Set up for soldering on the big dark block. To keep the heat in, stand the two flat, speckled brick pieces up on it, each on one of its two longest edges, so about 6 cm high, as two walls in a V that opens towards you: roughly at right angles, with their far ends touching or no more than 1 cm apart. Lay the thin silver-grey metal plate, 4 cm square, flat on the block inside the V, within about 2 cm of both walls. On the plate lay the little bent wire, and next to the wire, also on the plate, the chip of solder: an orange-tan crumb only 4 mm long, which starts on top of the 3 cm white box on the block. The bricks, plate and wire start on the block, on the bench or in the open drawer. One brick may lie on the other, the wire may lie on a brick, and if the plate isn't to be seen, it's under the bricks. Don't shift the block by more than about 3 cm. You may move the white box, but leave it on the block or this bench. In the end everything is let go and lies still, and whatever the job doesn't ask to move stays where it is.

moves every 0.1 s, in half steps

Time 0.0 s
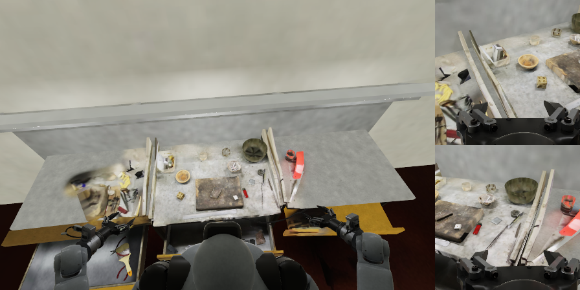C551 R612751357463560571591506542090e615716217 L387748350526559576594501467090e400715208

R489512496498490494500
R479524494495482488500
R461544489490468480500e538430522
R447560483486456475500e550418536
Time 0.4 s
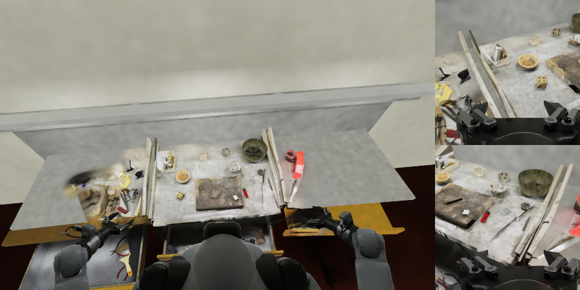C551 R606757356459567562583498556090e620710221 L387748350526559576594501467090e400715208

R438574478482446468500
R435576478484444466500
R428574479482442468500
R428576476481442466500
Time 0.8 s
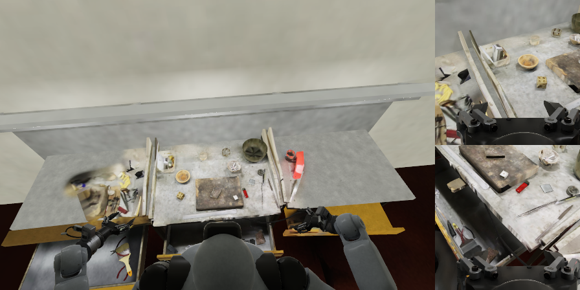C551 R594773352458583536553490584090e631699235 L387748350526559576594501467090e400715208

R426574477482440465500
R426574474482440468500
R431572476483444469500
R435570475483446469500
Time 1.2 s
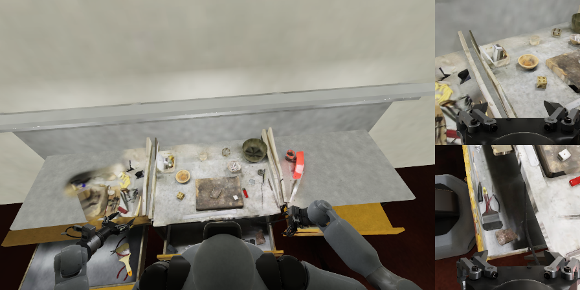C551 R581788348471595512513492599090e641695260 L387748350526559576594501467090e400715208

R443558478485454474500
R452548481487464479500
R468534485491474487500
R478524487492482491500
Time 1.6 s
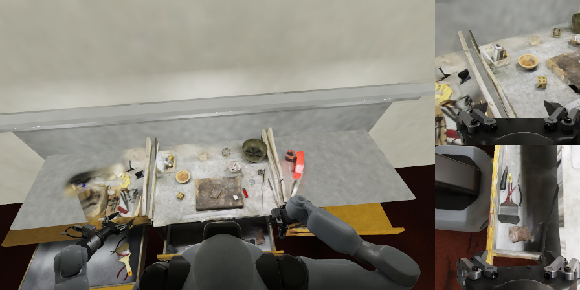C551 R573796345483599499489499599090e644696281 L387748350526559576594501467090e400715208

R489512494496492496500
R497506497
R501502499
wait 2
R499522499502496496500
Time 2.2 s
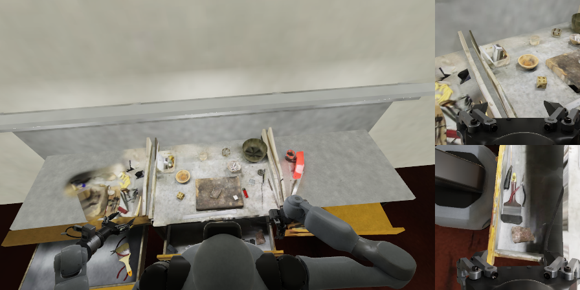C551 R572798345485599498486500599090e644696285 L387748350526559576594501467090e400715208

R496542496502490493500
R488578489502482490500
R486602491504476486500
R484618485502472485500
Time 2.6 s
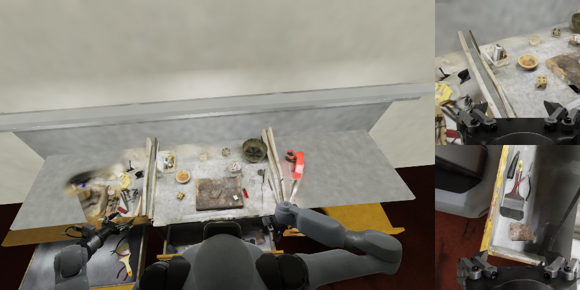C551 R570814345493600500473498596090e642699297 L387748350526559576594501467090e400715208

R485620486502472485500e467514620
R489606488501482489500e464508610
R498588494501488492500
R497580500502494496500
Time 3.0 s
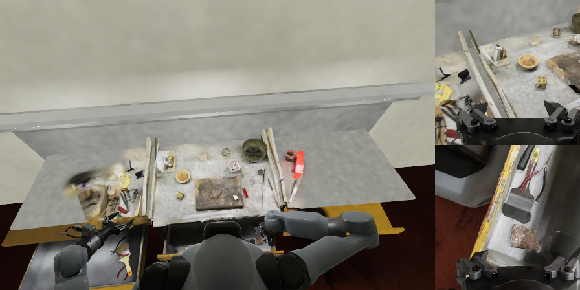C551 R567833344499600502461498592090e635703316 L387748350526559576594501467090e400715208

R494578500
R496576501e464522562
R494574505501500499500e459518566
R501556507
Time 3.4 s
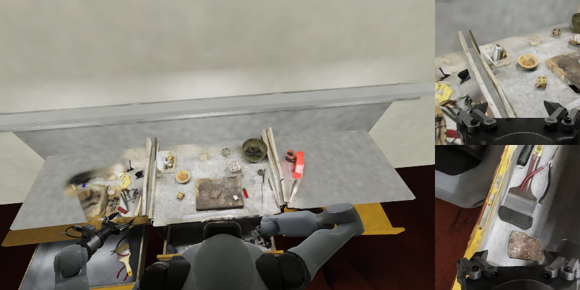C551 R566848344500600503461497592090e629708327 L387748350526559576594501467090e400715208

R503540503
R503520500
R499508501e490494516
Re491492514
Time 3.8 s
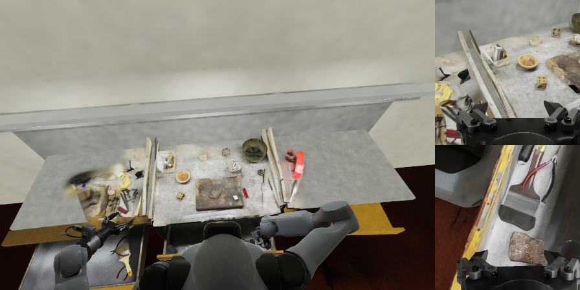C551 R566852344500600503461498592090e626710330 L387748350526559576594501467090e400715208

hold
hold
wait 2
R500514506
R499528511
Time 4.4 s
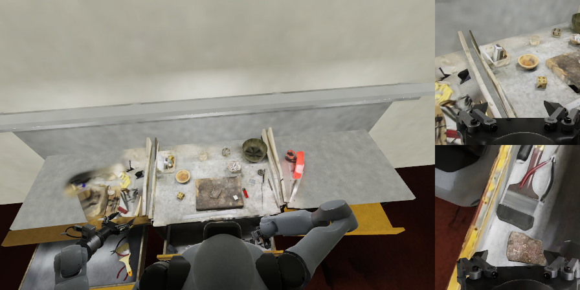C551 R566853345500600503460497592090e625710332 L387748350526559576594501467090e400715208

R502536511
R502534517e465502542
R503534519497502500500e460494549
R508530525
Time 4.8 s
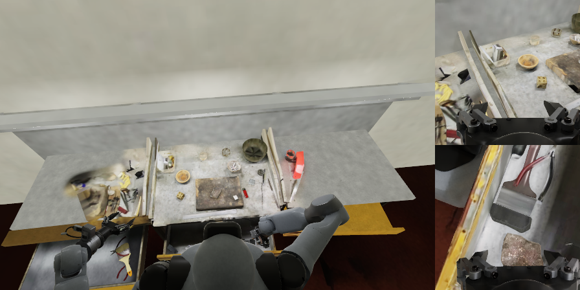C551 R565860348500600502461498592090e619712338 L387748350526559576594501467090e400715208

R510532520
R506532513497500500500e465504533
R504530507e459498539
R509524513499498499500
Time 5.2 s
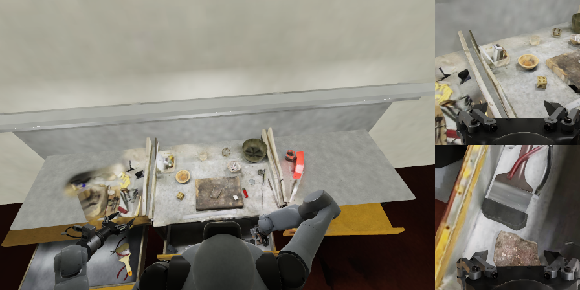C551 R566866351499600500461499592090e613713343 L387748350526559576594501467090e400715208

R508514503
R503506500
R500502494
R500502494
R500502494
R500502494
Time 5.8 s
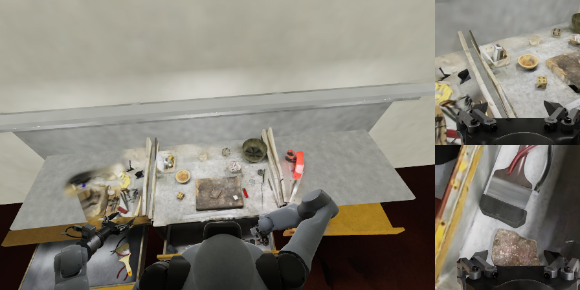C551 R567867352500600500461500592090e612713344 L387748350526559576594501467090e400715208

R500500497
R500500497
hold
hold
R500500500500500500468
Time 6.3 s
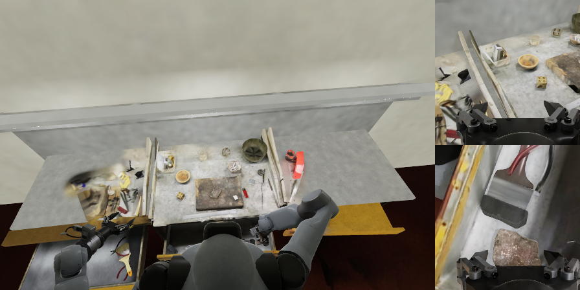C551 R567867352500600500461500592087e612713344 L387748350526559576594501467090e400715208

R500500500500500500468
R500500500500500500475
R500500500500500500487
R500500500500500500487
R500500500500500500487
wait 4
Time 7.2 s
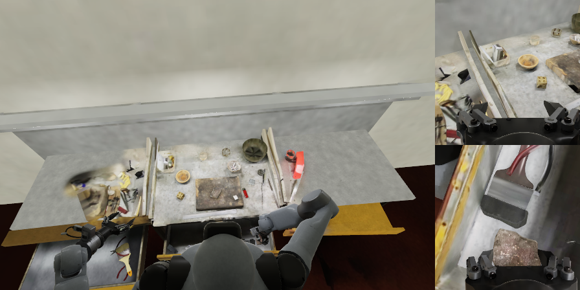C551 R567867352500600500461500592071e613713344 L387748350526559576594501467090e400715208

R502484496504500499490 L515502505504506504460
R504468489507500499490 L533504511509512508460
R501448480506500500490e511452501 L561510518516522515460e505486493
R499438474504500502490e508440503 L578514525523530520475e503490495
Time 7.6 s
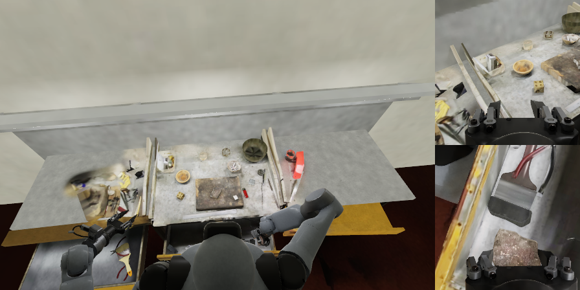C551 R568860349500600503461497592071e615707343 L395748353530554579589513457046e400714208

R499424477 L602522525524536524487
R500416476503500500490 L612520529527540524495
R498392483 L621516534530544524500
R495374483e529396464 L617518535531542526500
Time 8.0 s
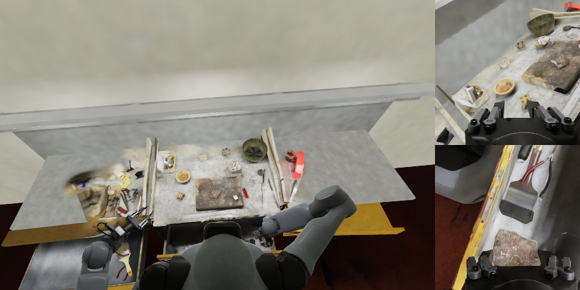C551 R568842344501600505461496592071e620693338 L416752359542545579569540440037e398716211

R492364494e525386456 L618518534531542526500
R493362495499500501490 L621518531530544527500
R486364505 L620516533530544527500
R479366516 L620516533530544524500
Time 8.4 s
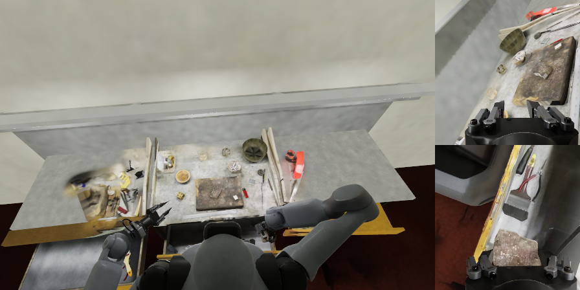C551 R567815344501600503461498592071e624672329 L439755367557538573539566436037e388718222

R454384541505484512490 L619516531530542524500
R431402564507468520490e489432467 L614520532530542527500
R423422585511462522490e481452493 L614520532530544527500
R418436597514462522490 L613520531530544527500
